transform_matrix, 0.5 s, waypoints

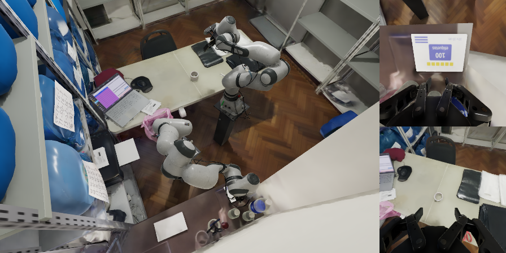R 344 -373 389, 47 1 -88, 2 -100 -1, 89. L -622 250 50, -16 7 -99, -37 -93 0, 45. Camera -511 654 1440, 35 -34 -87, -69 -72 0
right matrix: 0.883 0.018 0.468 0.344 0.014 -1.000 0.013 -0.373 0.469 -0.005 -0.883 0.389; gripper: 0.089
left matrix: 0.915 -0.371 -0.157 -0.622 -0.365 -0.928 0.067 0.250 -0.171 -0.004 -0.985 0.050; gripper: 0.045

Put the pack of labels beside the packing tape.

left matrix: 0.915 -0.372 -0.158 -0.630 -0.365 -0.928 0.070 0.251 -0.172 -0.006 -0.985 0.020
